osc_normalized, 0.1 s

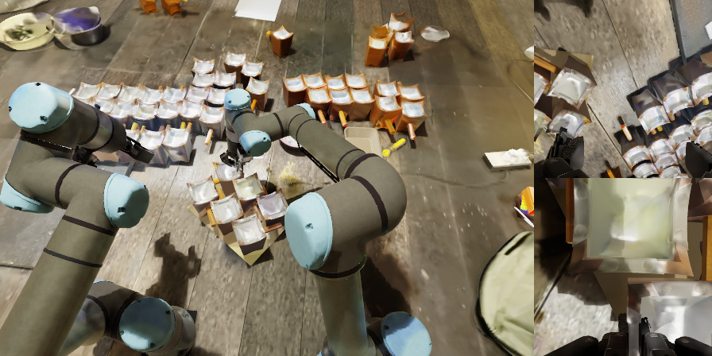R 536 147 109, -4 6 -100, -42 91 7, 11. L 372 368 415, 49 -2 -87, 45 86 23, 87. Camera -101 21 1009, 55 2 -83, 5 -100 1

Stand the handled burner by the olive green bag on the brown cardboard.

[0.004, 0.001, 0.009, 0.000, 0.000, 0.000, 0.45, 0.000, 0.000, 0.000, 0.000, 0.000, 0.000, -1.00]
